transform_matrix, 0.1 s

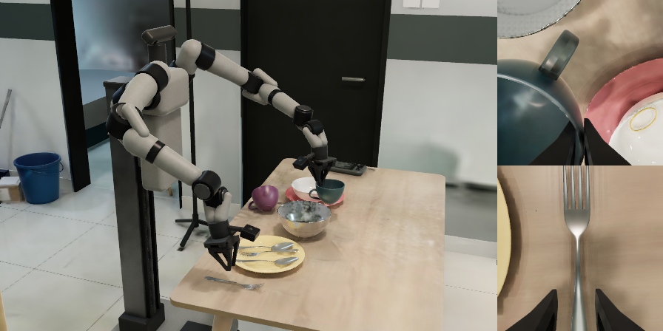R 408 -409 59, 26 -1 -97, -4 -100 0, 26. L 535 114 123, 8 -4 -100, -86 50 -9, 6. Camera 921 -1650 840, -32 88 -34, 94 35 0
right matrix: 0.965 -0.037 0.258 0.408 -0.035 -0.999 -0.011 -0.409 0.259 0.002 -0.966 0.059; gripper: 0.026
left matrix: -0.504 -0.860 0.077 0.535 -0.863 0.503 -0.041 0.114 -0.003 -0.087 -0.996 0.123; gripper: 0.006

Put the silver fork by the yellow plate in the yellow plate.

right matrix: 0.966 -0.035 0.256 0.408 -0.036 -0.999 -0.004 -0.409 0.256 -0.005 -0.967 0.054
left matrix: -0.499 -0.863 0.075 0.532 -0.867 0.498 -0.039 0.119 -0.003 -0.085 -0.996 0.124; gripper: 0.000
